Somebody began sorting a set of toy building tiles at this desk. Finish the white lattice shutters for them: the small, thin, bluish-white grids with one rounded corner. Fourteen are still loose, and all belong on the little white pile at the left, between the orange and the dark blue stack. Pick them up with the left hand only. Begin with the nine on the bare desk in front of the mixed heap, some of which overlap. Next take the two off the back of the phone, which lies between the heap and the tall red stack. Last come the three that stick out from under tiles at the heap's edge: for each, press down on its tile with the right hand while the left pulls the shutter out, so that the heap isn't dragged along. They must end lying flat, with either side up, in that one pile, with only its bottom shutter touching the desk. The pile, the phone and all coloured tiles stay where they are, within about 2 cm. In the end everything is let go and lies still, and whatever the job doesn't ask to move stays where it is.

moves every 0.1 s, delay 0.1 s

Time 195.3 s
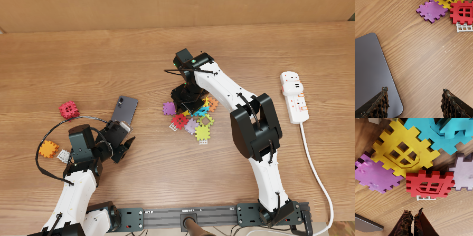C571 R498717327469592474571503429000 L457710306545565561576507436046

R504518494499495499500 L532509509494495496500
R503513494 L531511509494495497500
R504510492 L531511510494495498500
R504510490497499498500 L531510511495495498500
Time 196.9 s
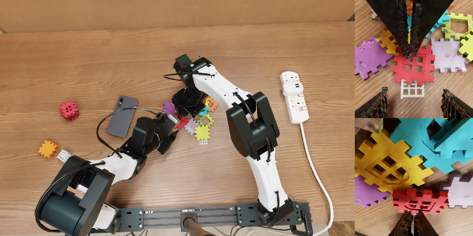C571 R500722325473592471575502434000 L492720314552564557574500433046

L506505513
L505505513
L504505513
L503504512
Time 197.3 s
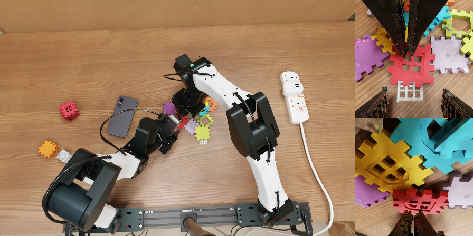C571 R500722325473592471575502434000 L493722315551564557574500433046

L502502511
L502500511
L503500511
L503500511
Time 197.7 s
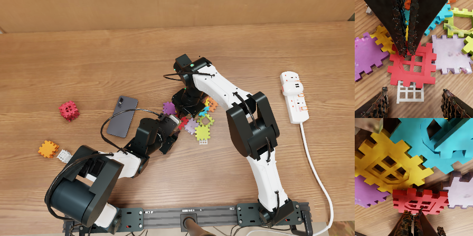C571 R500722325473592471575502434000 L493723315551564557574500433046

L502500511
L502499509
L501498506
L500499503
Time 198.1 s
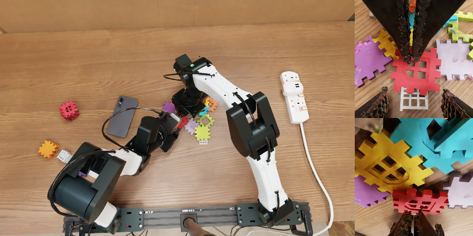C571 R500722325473592471575502434000 L494723317550564558575500434046

hold
hold
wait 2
R503501500 L500506499499501501500
R505502499500501500500 L499511499497501501500
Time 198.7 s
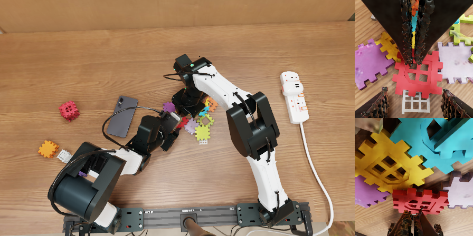C571 R500722325473592471575502434000 L494723318550564558576501434046

R505502498 L499510498
R505503498499501499500 L499507498498501501500
R503503499 L499506498
R502504500499501499500 L499506498499501501500
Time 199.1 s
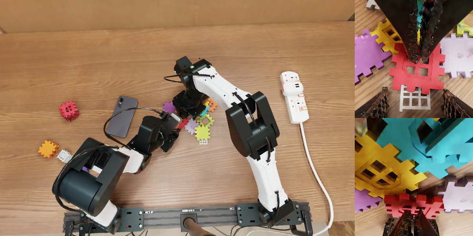C571 R500724324473592470575500434000 L494726317549566556576500434046

R503506499 L499505498
R503508499497501499500 L499502498
R504510497497501498500
R503511498497501499500 L499501499
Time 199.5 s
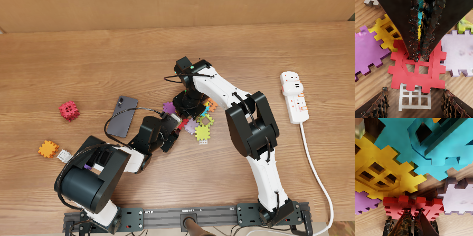C571 R501724324474592470575500434000 L494727317549567556576500434046

R503510499 L499501499
R503509498497501499500
R503509498497500498500
R503509498
R502509499
R502508499 L500501498
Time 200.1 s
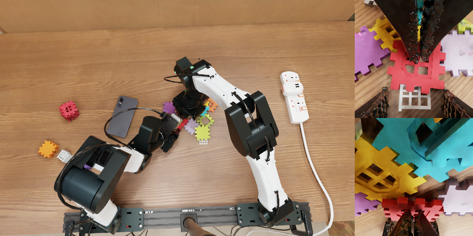C571 R500725324473591469575500434000 L494727317549567556575500434046

R502508499 L500501498
R502508499 L500501498
R502508499
R502508499
R502508499
R502508499
R502508499
R502508499
R502508499
R502508499 L499502499
R502508499 L499502499
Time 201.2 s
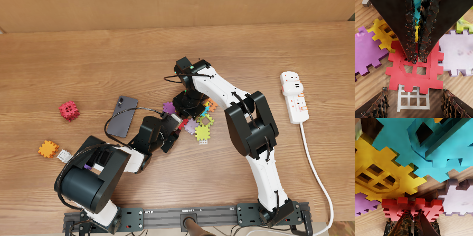C571 R500725324473591469575500434000 L494727317550567556575500434046

R502508499 L499502498
R502508499 L499502498
R502508499 L499502498
R502508499 L499502498
R502508499 L499502498
R502508499 L499502499
R502508499 L499502498
R502508499 L500502498
R502508499 L499502498
R502508499 L499502499
R502508499 L499502499
R502508499 L499502499
R502508499 L499502499499499500477
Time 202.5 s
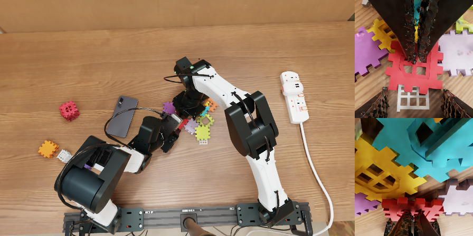C571 R500725324473591469575500434000 L494727317550566556575500433046

R502508499 L499502499499500500477
R503508499 L498502500499499501489
R502507499 L499502499
R502507499
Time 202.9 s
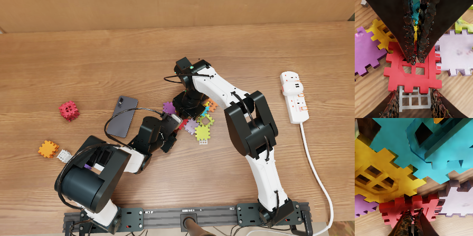C571 R500725323473591469575499434000 L494727317550566556574500433027

R502507499 L498501500
R503507499 L498501500499499500506
R503506499
R502506499
R502507499
R502507499
R502507499
R503507499
R503507499
R502507499
R502507499
R502507499
R503507499
R503507499
R502506499 L498500498
R502507499 L496500496
R502507499 L493500493
R503507499 L490501489
R503507500 L487501486
R503506500 L486501485
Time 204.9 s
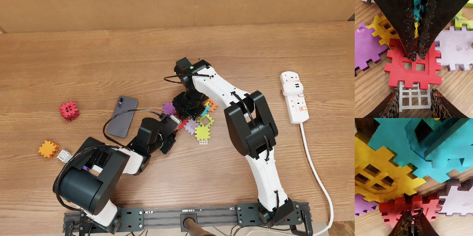C571 R500725323473591468575499434000 L493727315550567556575499434027

R503506500 L487501485
R504506500 L489501486
R504506500 L492494490
R504506499 L494486493
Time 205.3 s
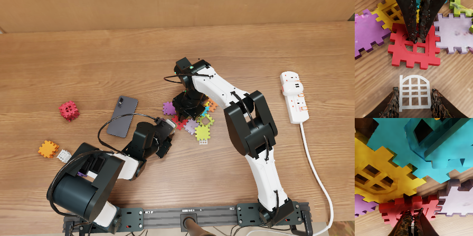C571 R500725323473591468575499434000 L490727312549567555576498435027

R503500501501500499500 L493472497
R502494502503500500500 L492460501505502499500
R501487504504500501500 L489450508509502497500
R500481505506500501500 L487445512511502496500
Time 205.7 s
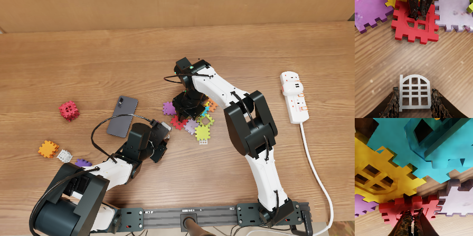C571 R500725323473591468575499434000 L484724306545574550577496436027

R499474507507500502500 L482450512511502496500
R499467509509500503500 L479451515513503496500
R498462510510500504500 L476457516514504496500
R497458511511500505500 L474462514514505496500
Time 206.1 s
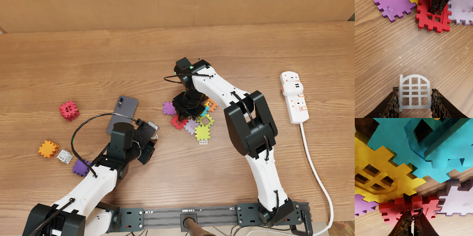C571 R500725323473591468575499434000 L474717303543575550580494441027

R496458510511500506500 L473467512514505497500
R495459508510500506500 L472470510514506497500
R495462507508500506500 L471472508514506498500
R495465505507501506500 L470473507514506499500
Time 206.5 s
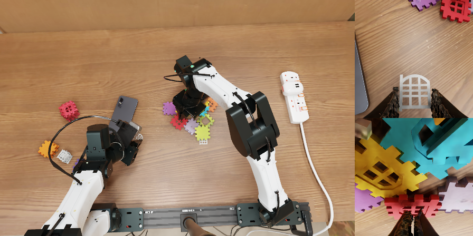C571 R501723324474592471575501434000 L461715301542574552583492445027

R495466505507501506500 L470472508516507500500
R495466505507501506500 L468471510517507501500
R495468505507500506500 L466471511517507503500
R496475505505500504500 L464473510517507504500
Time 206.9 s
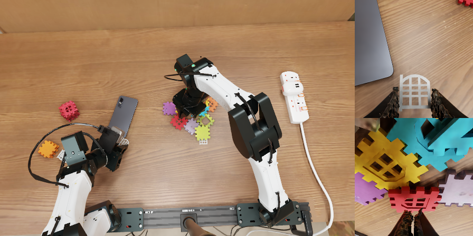C571 R500720325473592474575504434000 L449714297543573553585488448027

R497485502503500503500 L463475509516507504500
R498494501 L461476508516507505500
R499497500 L459477508517506506500
R499498500 L456478507517506508500
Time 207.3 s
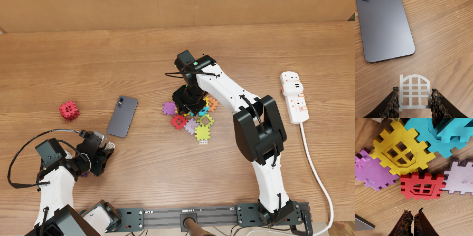C571 R500715326470593477575508434000 L438713293543572554586486451027

R499498500 L455480506516506508500
L453481505516505509500
L452482504516505510500
L451484501515504511500
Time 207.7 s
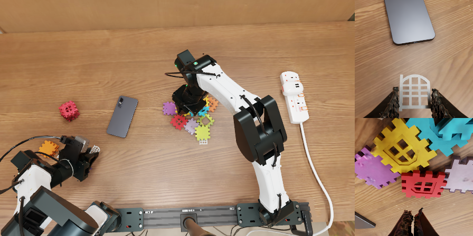C571 R499715326470592477575508434000 L426712289544570557586485452027

L450485500514504511500
L449486499513504511500
L449487497512503512500
L448489496511503513500
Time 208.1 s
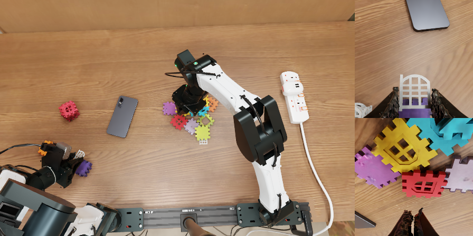C571 R499715326469592477575509434000 L414710285543568560587486453027

L461490499510503512500
L463494499508503512500
L466496498507503510500
L464498497506502510500
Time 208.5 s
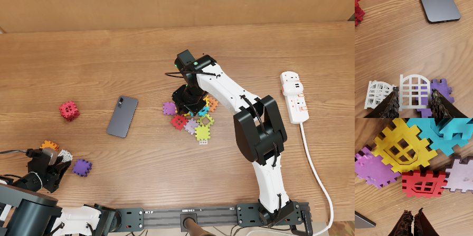C571 R499715326469592477575509435000 L405710282542566562587490452027

L470497499506502510500
L473498500506502510500
L475499500505501509500
L475500500505501509500
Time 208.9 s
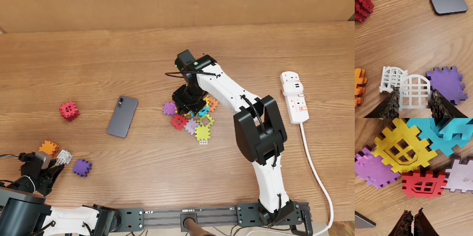C571 R499715326469592477575509435000 L400711280541566563587491452027

L477499501505501509500
L477499501505501509500
L478500502505501509500
L479501502504501508500
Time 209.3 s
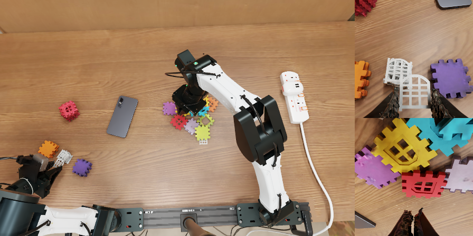C571 R499715326469592477575509435000 L398713278541566563587491452027

L480500503504501509500
L481498504505501509500
L481497504505500509500
L481496505505500509500
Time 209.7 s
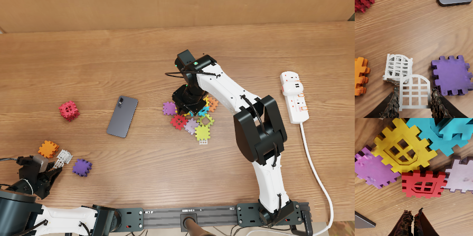C571 R499715326469592477575509435000 L398714278542566563587491452027

L481496505505500509500
L481496505505500509500
L482496505505500509500
L486495504504500507500
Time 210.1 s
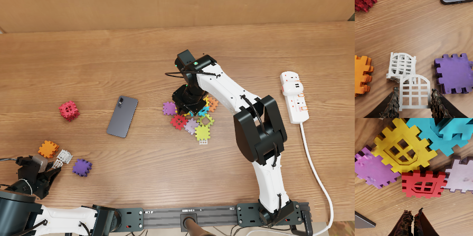C571 R499715326469592477575509435000 L396715278540566563587494451027

L492496503503500504500
L495496503502500503500
L497497502
L498498501
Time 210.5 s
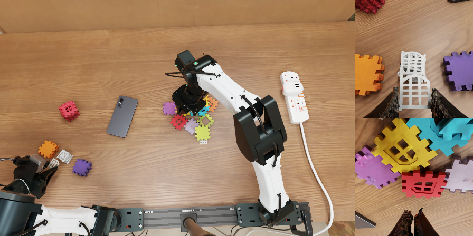C571 R499715326469592477575509435000 L394714279538566565587498451027

L499498501
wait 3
L505500508
L509502515
L512501514
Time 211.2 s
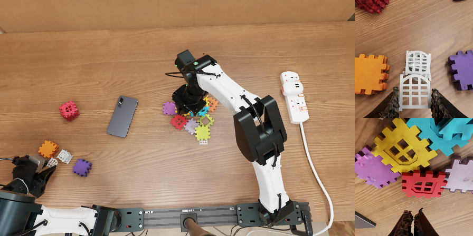C571 R499715326469592477575509435000 L392714280535567565587502451027

L520502514499499494500
L520504511499498494500
L520504511499499494500
L519503509498499494500
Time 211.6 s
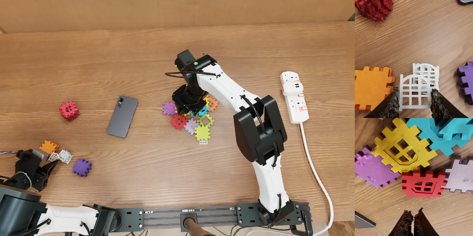C571 R499715326469592477575509435000 L393714285534567566587504451027

L517503508498499495500
L515506504498499495500
L514508501498499495500
L514511499498499495500
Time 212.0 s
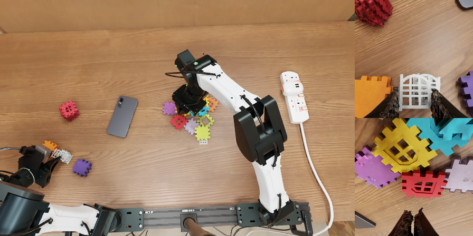C571 R499715326469592477575509435000 L394715287534567566587504451027

L514510499498499494500
L515508499498500494500
L514507499498500494500
L514507499498500494500
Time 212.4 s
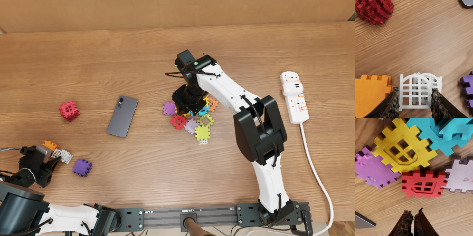C571 R499715326469592477575509435000 L394716287533567566588505452027

L514507499498500494500
L514507499498500494500
L511506499498500495500
L507504499499500497500
L504503499
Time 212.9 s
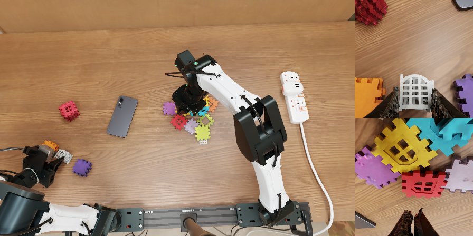C571 R499715326469592477575509435000 L397717287535567566588501452027

L503503500
L501502500
hold
hold
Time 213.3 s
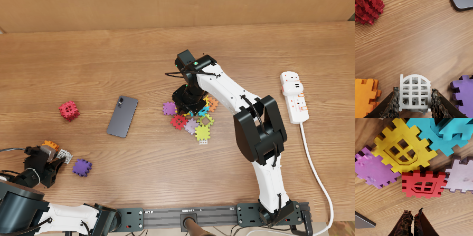C571 R499715326469592477575509435000 L398717287536566565588499452027

hold
hold
L500500500500500500520
L500500500500500500520
L500500500500500500511
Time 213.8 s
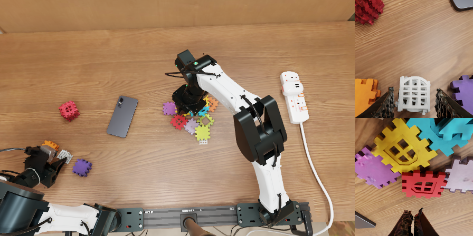C571 R499715326469592477575509435000 L398717287536566565588499452041

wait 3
L498496501501500502500
L496492501502500504500
L495488502502500506500
L494484502503500508500
L503480506502499507500
L514480510502499505500
